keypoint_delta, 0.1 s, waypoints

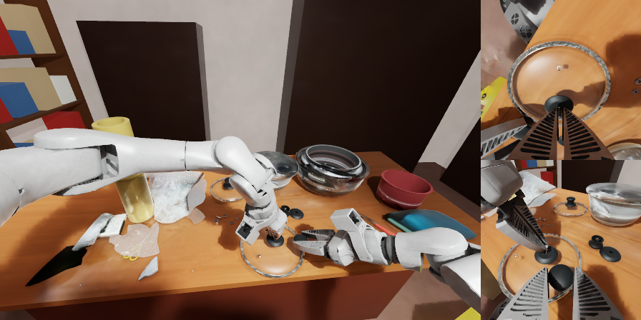R 206 541 414, -55 62 56, 71 0 70, 45. L 119 545 436, 28 91 30, -71 -2 70, 8. Base. Camera 609, 0 51 86, 100 -1 0

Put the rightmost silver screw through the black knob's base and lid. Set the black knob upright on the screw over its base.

R501501501503498503495498497 L500501500503500496496500502 B499499499
